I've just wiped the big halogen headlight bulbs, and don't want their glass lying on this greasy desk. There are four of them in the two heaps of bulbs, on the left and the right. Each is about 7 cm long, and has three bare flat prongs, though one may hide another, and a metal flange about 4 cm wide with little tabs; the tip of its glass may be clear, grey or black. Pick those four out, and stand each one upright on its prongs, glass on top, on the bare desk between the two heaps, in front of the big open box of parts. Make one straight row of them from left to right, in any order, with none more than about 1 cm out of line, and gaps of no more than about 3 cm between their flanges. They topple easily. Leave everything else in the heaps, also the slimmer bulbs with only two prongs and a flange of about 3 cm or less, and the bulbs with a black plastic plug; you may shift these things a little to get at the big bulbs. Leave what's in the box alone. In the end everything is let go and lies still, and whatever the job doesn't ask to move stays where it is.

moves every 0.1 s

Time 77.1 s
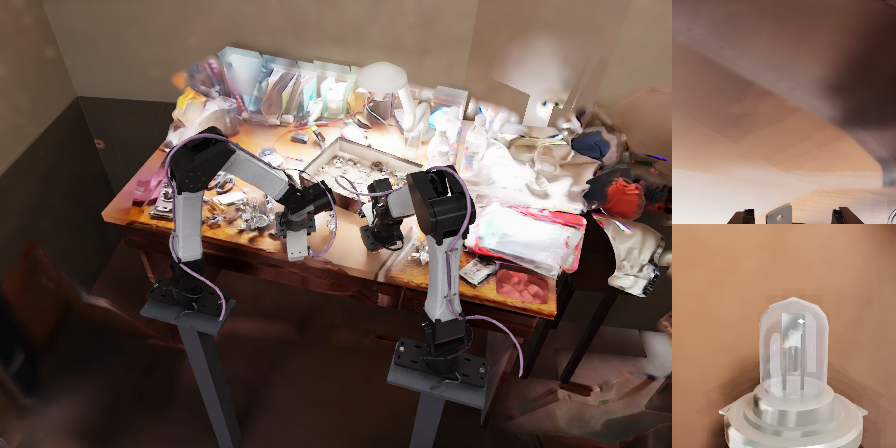C543 R524763500484591538592499539021 L472758510491585552401500484022

L499508503503504502500
L496511501502502502500
L494513500501501503500
L494514499501501503500
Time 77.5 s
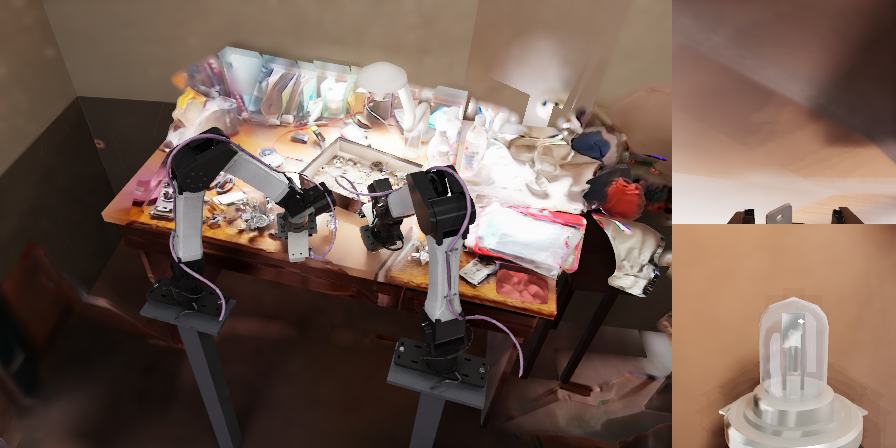C543 R524763500484591538592499539021 L473759511493584553401501486022

L494514500501501503500
L493513499501501503500
L493511499501501503500
L493509499501500503500
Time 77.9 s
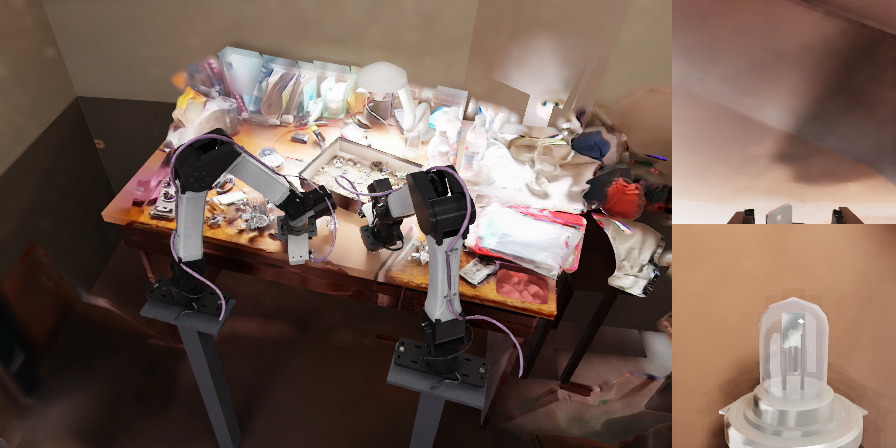C543 R524763500484591538592499539021 L473762511493584554401501486022

L493507499501500503500
L493507499501500503500
L493506499500500503500
L492506499500500503500
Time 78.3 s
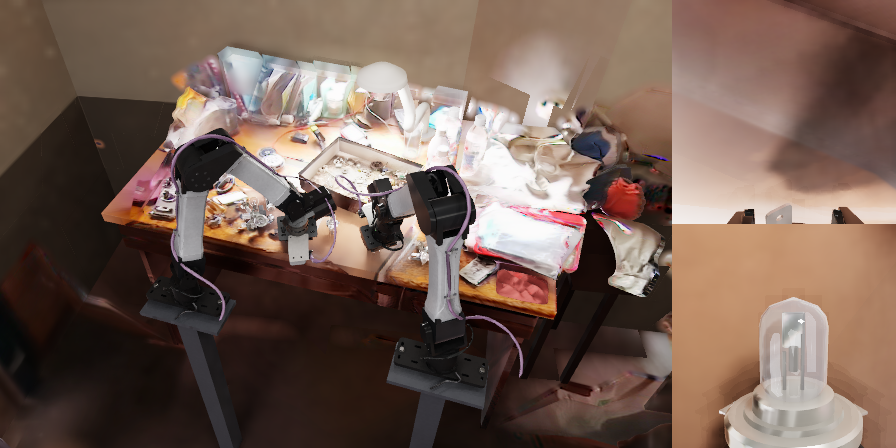C543 R524763500484591538592499539021 L473762511493584554401501486022

L493505498500500503500
L495503499
L498501500
hold
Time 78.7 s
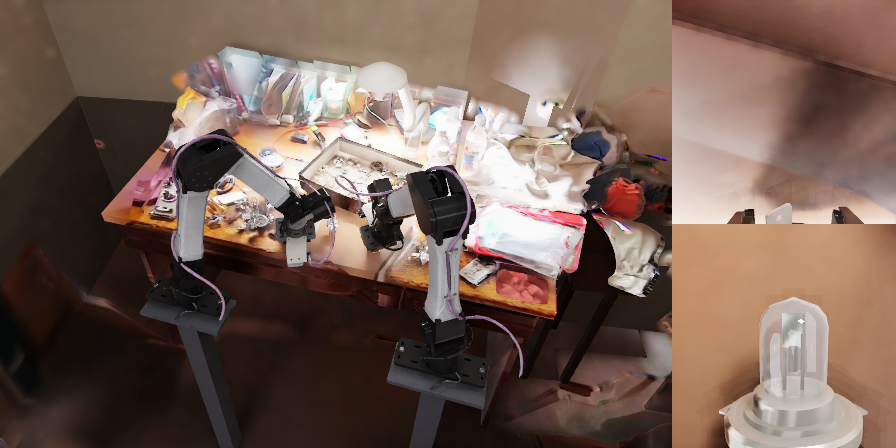C543 R524763500484591538592499539021 L471763511491584554401499486022

hold
hold
R500500500500500500520 L500500500500501500520
R500500500500500500520 L500500500500501500520
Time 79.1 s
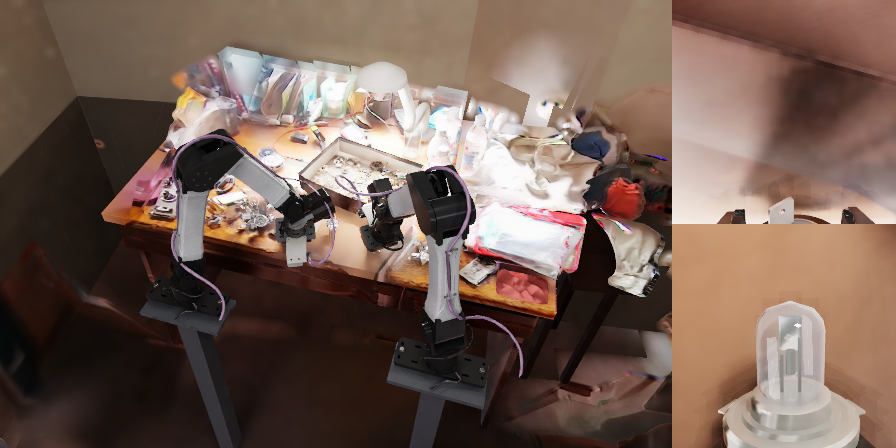C543 R524763500484591538592499539027 L471763511491584554401499486027

R500500500500500500514 L500500500500500500514
hold
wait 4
R500496499 L501496498
R501492498 L501491496
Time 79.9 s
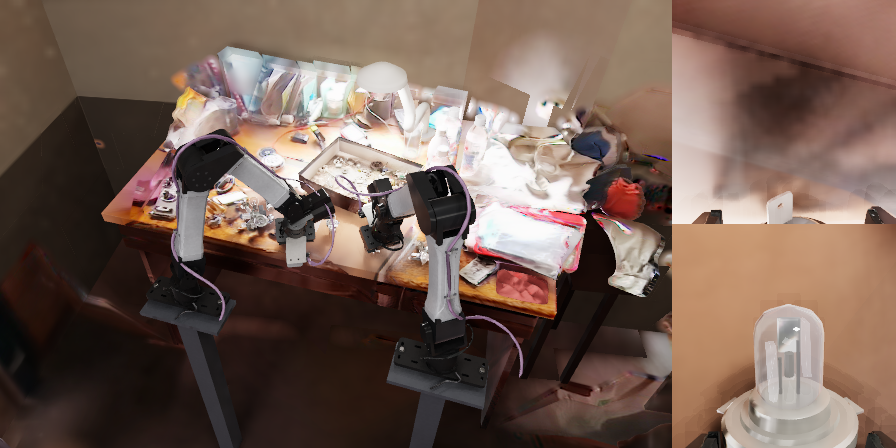C543 R524763499485591538592499539040 L471764511491584554401498487040

R502482495 L502481492
R503471494 L502470490
R501458497499501498500 L501463491500494495500
R500450501497502496500 L498461493500490492500
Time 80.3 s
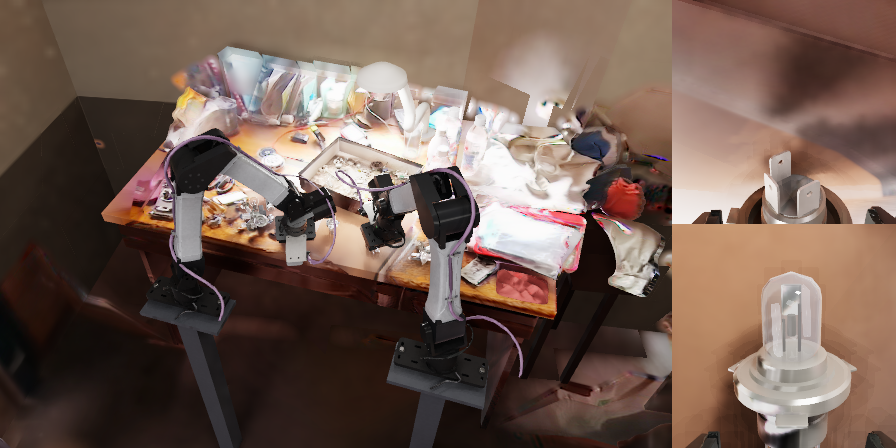C543 R525757498486592536592499539040 L471758508492584554401499486040

R497453507492504492500 L491470495499484490500
R497464504487504488500 L487479495498482489500
R498480497486504488500 L490486496497484490500
R501497491483505487500 L492489497497485490500
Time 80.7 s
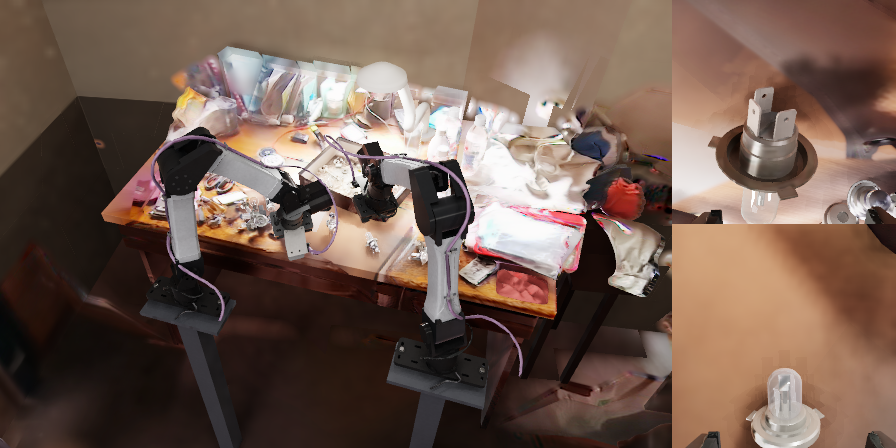C543 R521743506493594533593494537040 L469752506491584553404507473040

R503505487482505486500 L492490498497485490500
R501502493484505487500 L492490499497485490500
R500498496488504489500 L493489499497487490500
R503498492491503491500 L496491499498490492500
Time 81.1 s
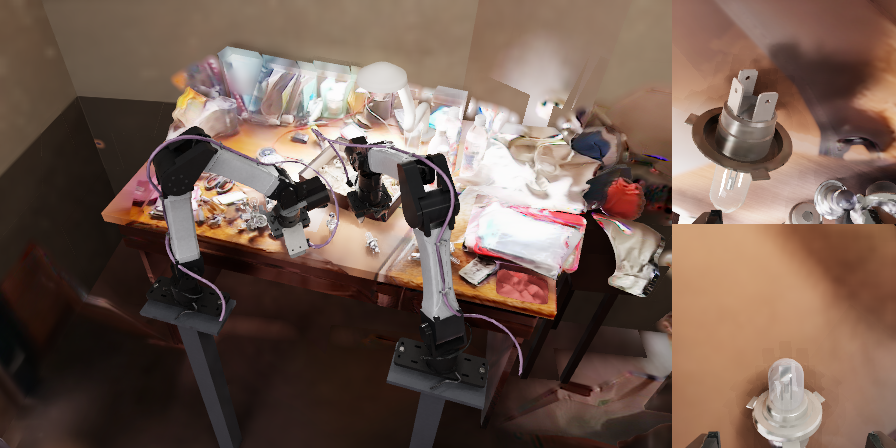C543 R520743507503598521593490535040 L467751506490586551409512461040

R503499491492503491500 L496492499498490492500
R500500492492502491500 L495492499498489492500
R497500496492502491500 L494491499497488491500
R496501497492502491500 L493491500497487491500
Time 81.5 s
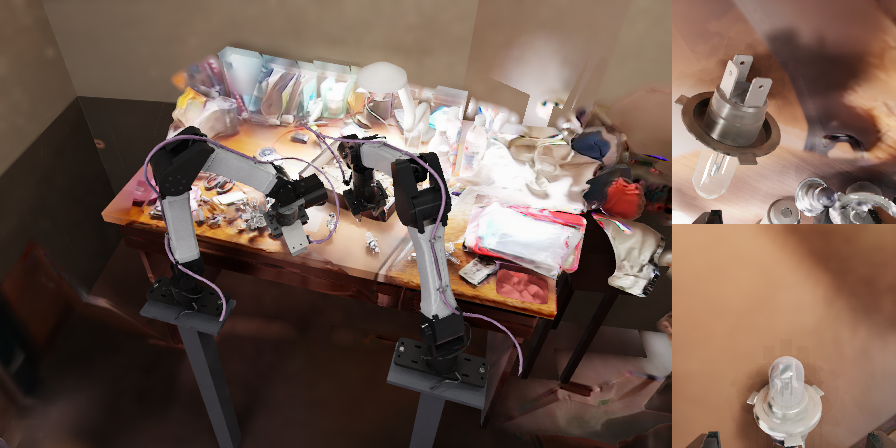C543 R519743508509598516593486534040 L465750507489586549413516453040

R499501495492502492500 L494492499497489492500
R502500492494501493500 L497493499498493494500
R504500490495501495500 L499493499498496495500
R504499491497501496500 L500494499499497495500
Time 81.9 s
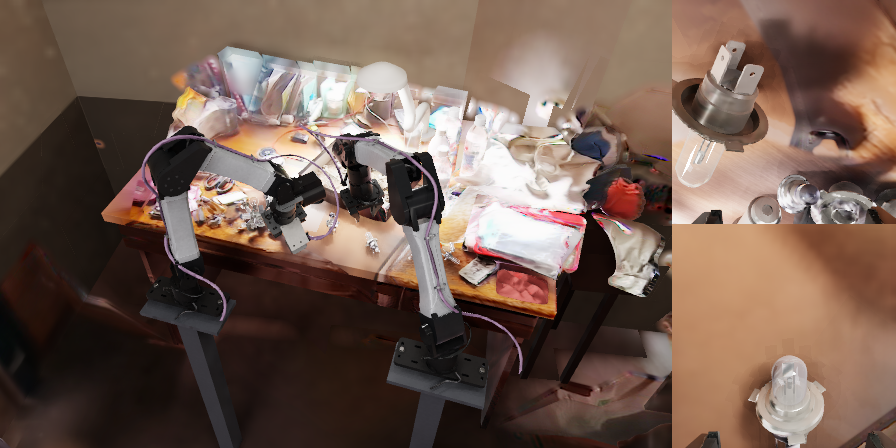C543 R518744508513598512593484533040 L464750506489587548416518448040

R503499493498500497500 L500493499499497496500
R502499495498500497500 L500494500499498496500
R501499496 L500495500499498497500
R500499497 L501497500
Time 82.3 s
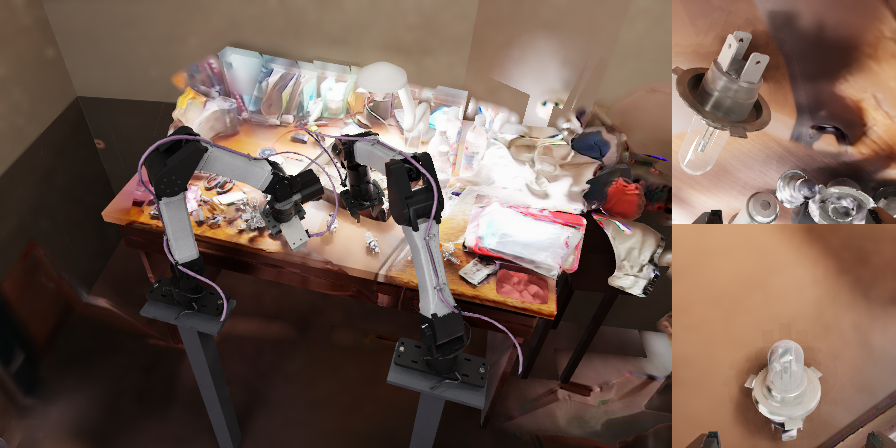C543 R519743507515598510592482534040 L464748506490588547418520446040

hold
hold
L502499501
L502499501
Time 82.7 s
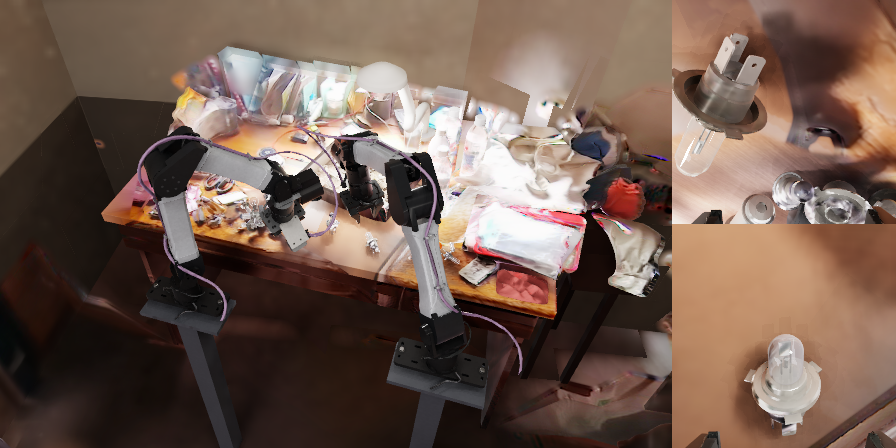C543 R519743506516598510592481534040 L464748506490588546418520446040

L502499501
L502498501
L501499501
hold
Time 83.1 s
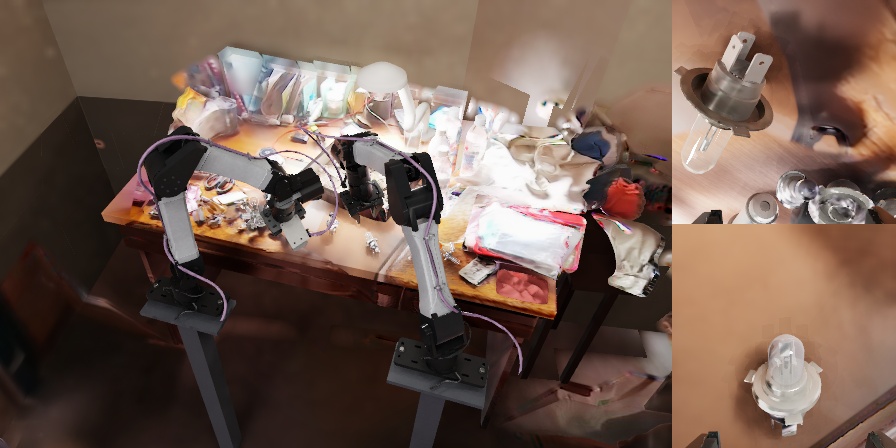C543 R519743506516598509592481534040 L464748506491588547419520446040

hold
R498500502500500499500 L495498501499493497500
R496500502498500497500 L491496502498486493500
R497500502498500497500 L488494502497480490500
R499501499498500497500 L487492502497477489500
